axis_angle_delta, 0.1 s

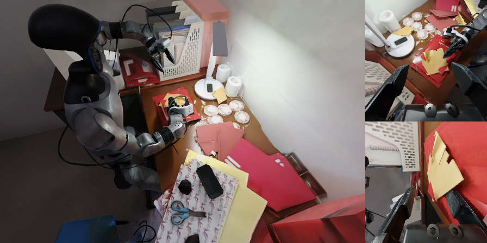R 265 121 58, 13 93 -34, 0 -34 -94, 54. L 283 227 202, 46 -55 -70, -76 -65 1, 82. Camera 150 -427 647, 18 57 -80, 95 -30 0

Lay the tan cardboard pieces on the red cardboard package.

right position: -0.1 -0.3 0.3; rotation: -0.97 -0.18 0.16 8.6; gripper: 5.4
left position: 0.0 0.0 0.0; rotation: 0.74 -0.50 0.45 0.1; gripper: 8.2
